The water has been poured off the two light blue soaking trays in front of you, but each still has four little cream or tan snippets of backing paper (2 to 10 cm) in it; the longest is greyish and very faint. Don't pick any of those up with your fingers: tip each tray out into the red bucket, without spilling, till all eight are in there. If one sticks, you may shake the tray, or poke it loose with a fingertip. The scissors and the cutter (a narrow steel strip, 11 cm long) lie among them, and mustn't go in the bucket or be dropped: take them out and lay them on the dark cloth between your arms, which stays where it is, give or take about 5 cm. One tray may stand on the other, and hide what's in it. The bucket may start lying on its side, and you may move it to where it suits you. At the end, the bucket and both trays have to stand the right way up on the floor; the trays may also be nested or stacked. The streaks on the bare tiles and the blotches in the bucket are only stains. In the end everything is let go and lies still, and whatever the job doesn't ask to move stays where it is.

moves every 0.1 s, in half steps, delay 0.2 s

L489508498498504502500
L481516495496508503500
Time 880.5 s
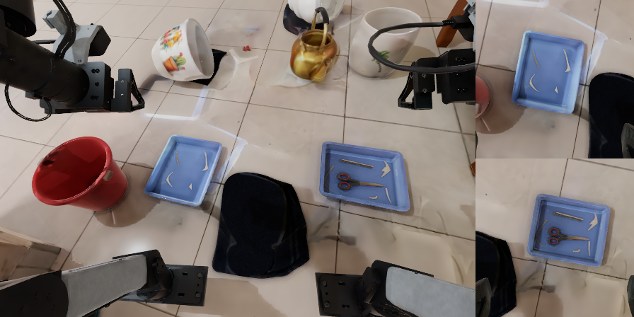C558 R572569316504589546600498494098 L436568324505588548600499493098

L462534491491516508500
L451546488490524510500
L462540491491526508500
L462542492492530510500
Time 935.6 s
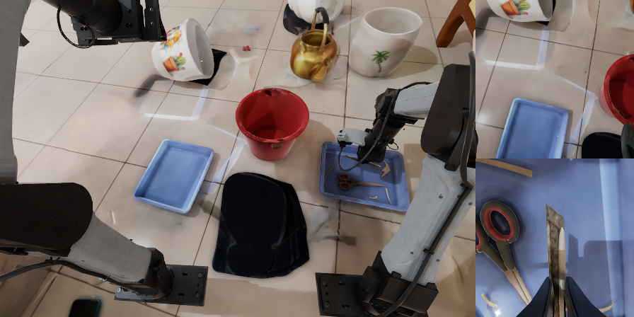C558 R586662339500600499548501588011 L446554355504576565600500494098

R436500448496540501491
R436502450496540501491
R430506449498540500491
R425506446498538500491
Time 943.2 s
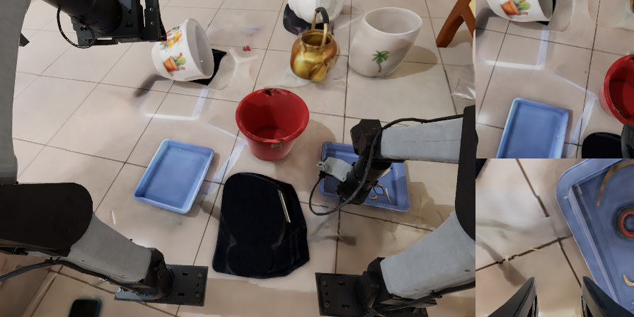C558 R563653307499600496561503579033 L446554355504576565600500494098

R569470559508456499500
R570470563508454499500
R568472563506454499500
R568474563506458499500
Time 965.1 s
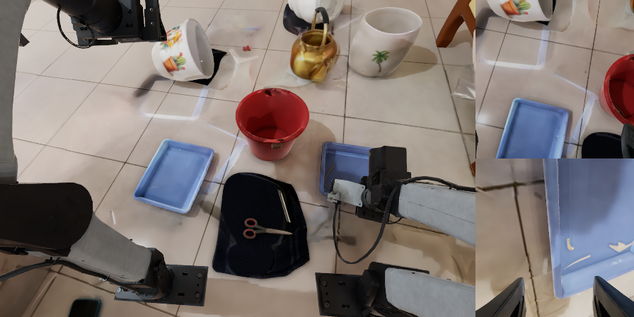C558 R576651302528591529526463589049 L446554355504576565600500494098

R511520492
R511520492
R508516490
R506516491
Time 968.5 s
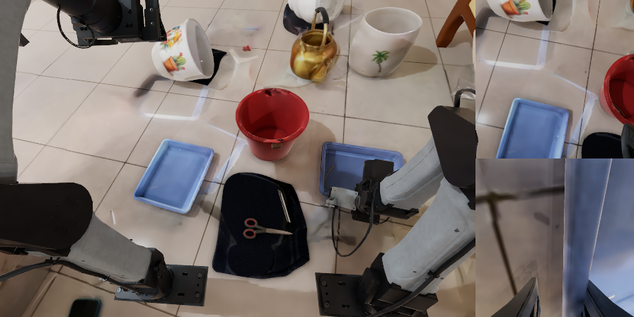C558 R581672307529592528524465591030 L446554355504576565600500494098

R500502500500500500492
R500500498498500500492
R500500498498500500492
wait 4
R500488500
R500476500
R500462502
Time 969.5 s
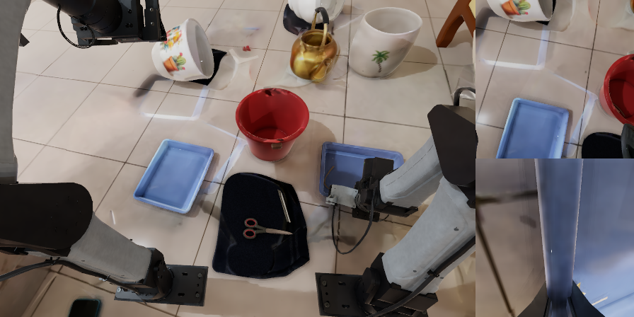C558 R582672309529591529524464590009 L446554355504576565600500494098

R501456506
R504464511508500497492
R505472517509500496492
R504480513508500497492
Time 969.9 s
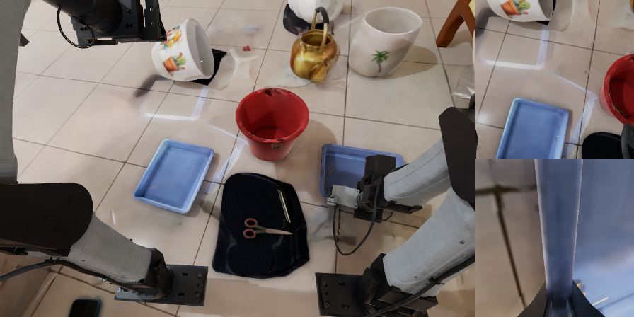C558 R581669306528593525524469592009 L446554355504576565600500494098

R504482513508500497492
R504482513508500497492
R504482513508500497492
R502486510506500499492
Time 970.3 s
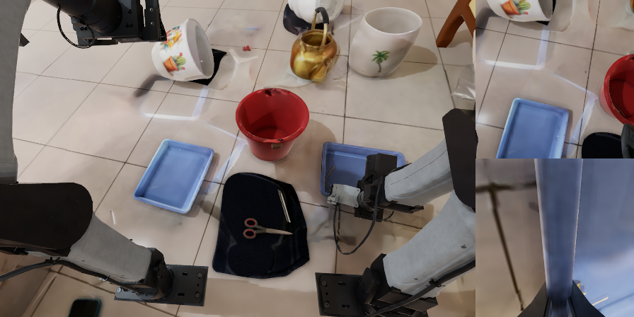C558 R581668307528593526524467591009 L446554355504576565600500494098

R501494504
hold
hold
hold
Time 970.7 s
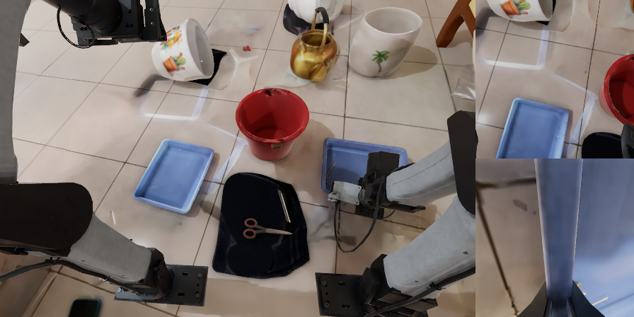C558 R582666309529592528524465590009 L446554355504576565600500494098

R496494503
R495486507500502502492
R491472518501506506492
R486458533504510509492
R478442549505514515492
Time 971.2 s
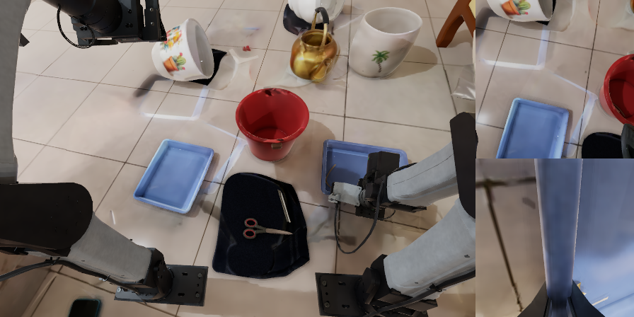C558 R581666307528593525524468591009 L446554355504576565600500494098

R471432554506518521492
R467428555505522526492
R461426554503524528492
R456424552503528528492
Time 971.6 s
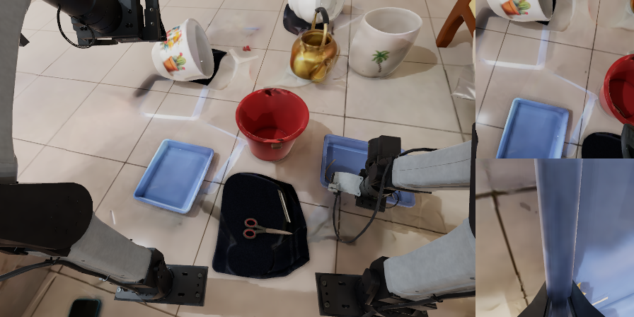C558 R578657309522596519532475591009 L446554355504576565600500494098

R450422551503530528492
R448420552505532526492
R447418554506534525492
R445414554506536523492
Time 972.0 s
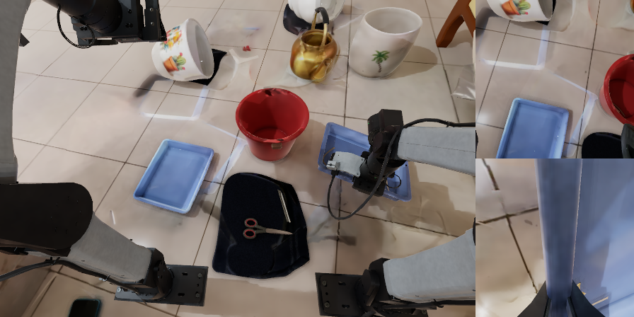C558 R571646314511599511546485588009 L446554355504576565600500494098

R443410555508536521492
R439404559508538521492
R439404557508538521492
R435402560508538523492
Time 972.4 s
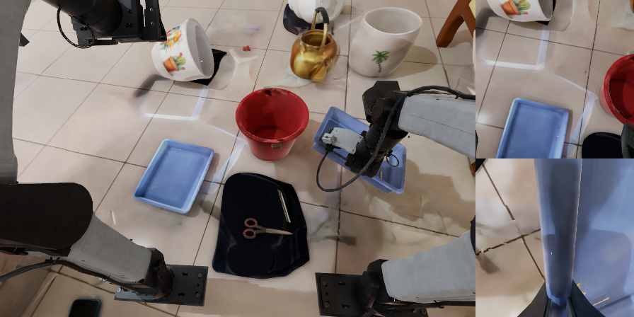C558 R563632319502600509560492580009 L446554355504576565600500494098

R429404559506538523492
R423406560502538524492
R420410563501538526492
R418410565501538528492
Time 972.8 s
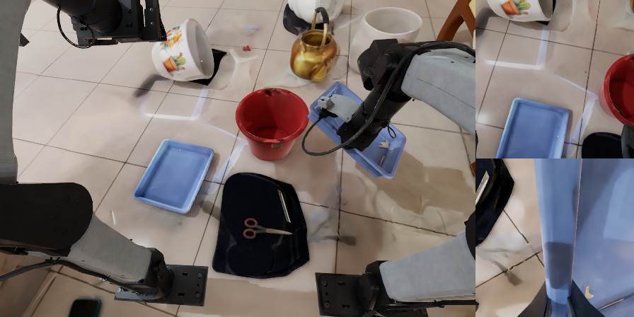C558 R554614327495599512572495569009 L446554355504576565600500494098

R416408566504538532492
R412408566505538538492
R410410567503536542492
R404416566504534544492
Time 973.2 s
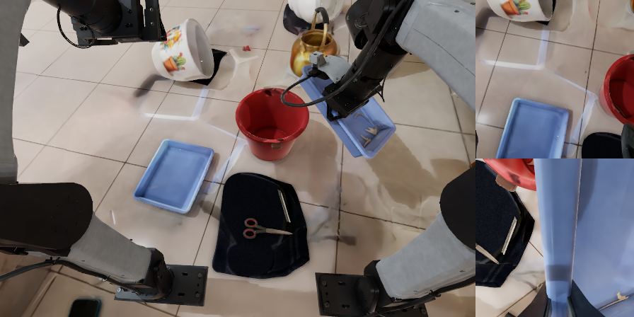C558 R542597337485597517583504556009 L446554355504576565600500494098

R396422567504534546492
R399440560501530542492
R408458553499526539492
R417472547498524535492
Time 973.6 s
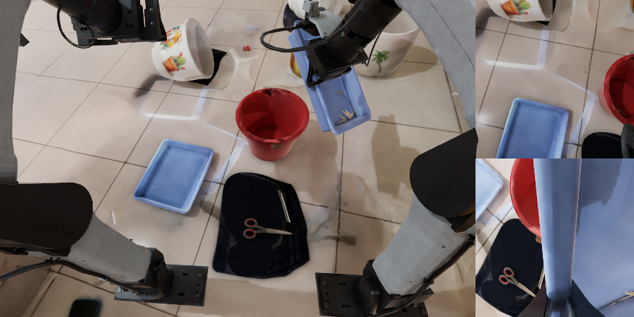C558 R529581348469591527589517543009 L446554355504576565600500494098

R417486549500522533492
R414492554502522532492
R419498549499520529492
R419514549497520527492
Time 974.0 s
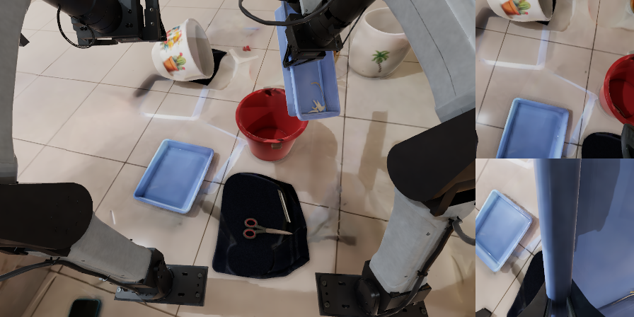C558 R516574356458584535589530534009 L446554355504576565600500494098

R420524553499520527492
R427534545498518523492
R432560540491518520492
R435570544493520519492
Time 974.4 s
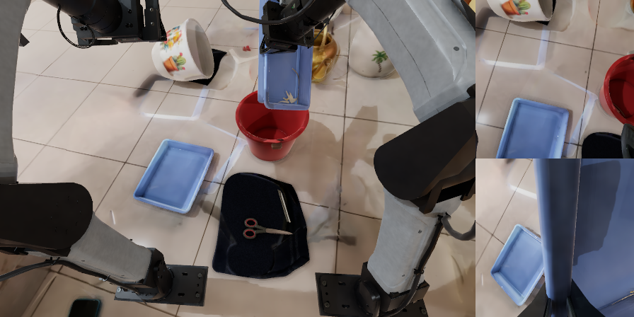C558 R504572365450574546587541528009 L446554355504576565600500494098

R448568538493518516492
R464572527493518516492
R476570527499520516492
R497558509503522518492
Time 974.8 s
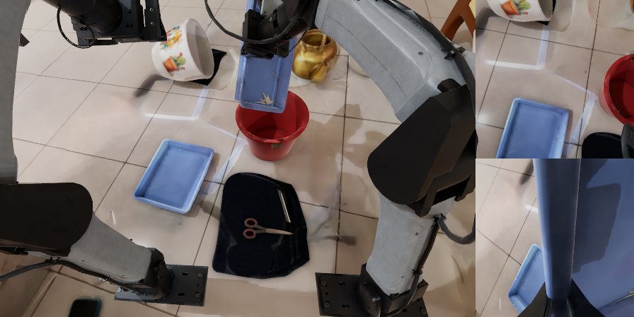C558 R494577371445566552583551524009 L446554355504576565600500494098

R516530487507520519492
R529494470516520522492
R539476469520518523492
R544486464520518523492
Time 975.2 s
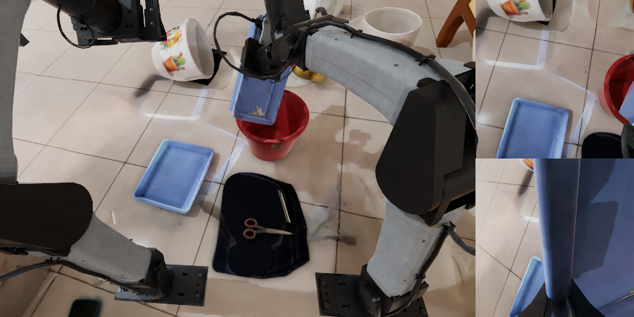C558 R494590374444559558580558517009 L446554355504576565600500494098

R551502465518518523492
R552518462514518522492
R552520460514520522492
R548514459518520523492
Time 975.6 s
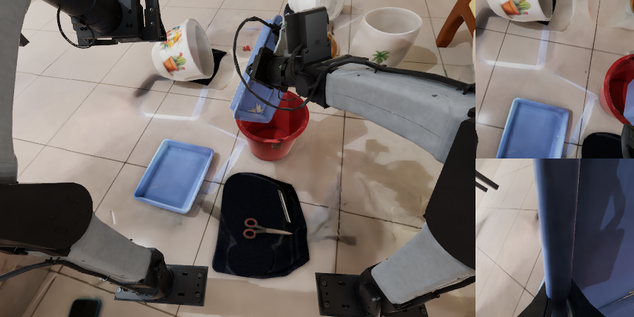C558 R499587367442541570573565522009 L446554355504576565600500494098

R546512459520520523492
R546512461518520523492
R546518463516520522492
R549520465516518522492
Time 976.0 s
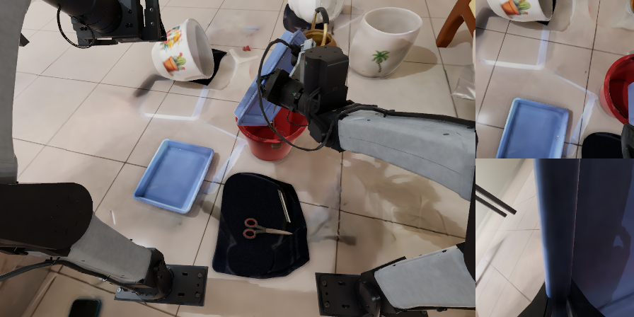C558 R505588360443523579565571526009 L446554355504576565600500494098

R551518465518516521492
R549518467518514519492
R543518470515510518492
R531520480506508513492
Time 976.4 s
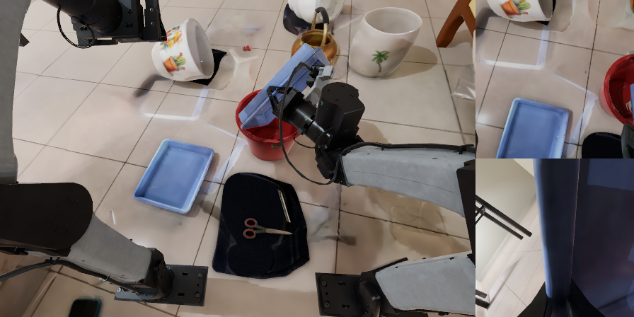C558 R511590353447504585558575533009 L446554355504576565600500494098

R526528485504504509492
R522526488504504509492
R520524488503502508492
R514518489503502508492
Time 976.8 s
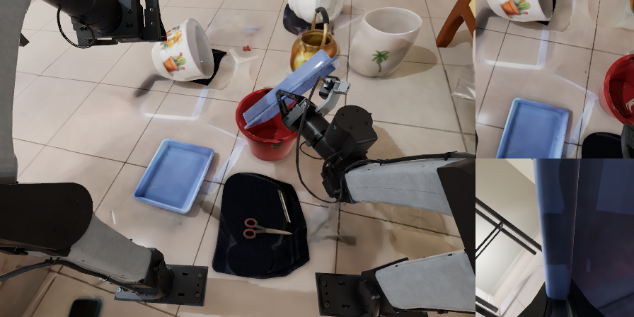C558 R516588348450490586553575539009 L446554355504576565600500494098

R512510490507500507492
R509508494505500505492
R508512499501500504492
R504516499
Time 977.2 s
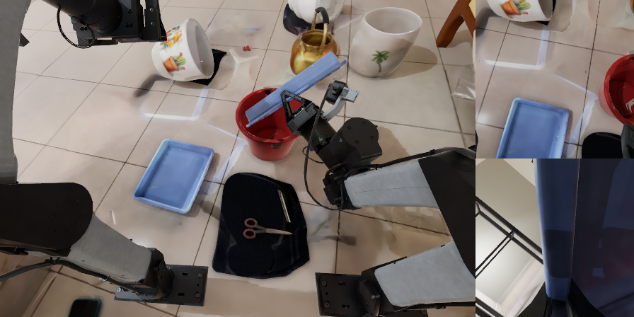C558 R518586346451481585549575545010 L446554355504576565600500494098

R504518501
R504522501
R504522501
R504520501
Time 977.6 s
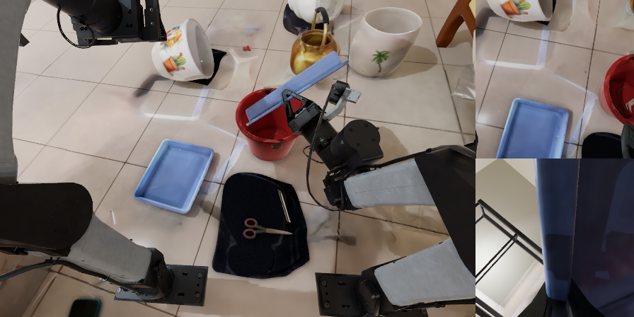C558 R518585345451479585548575546010 L446554355504576565600500494098

R502520502
R502516502
R500508502
R500502500
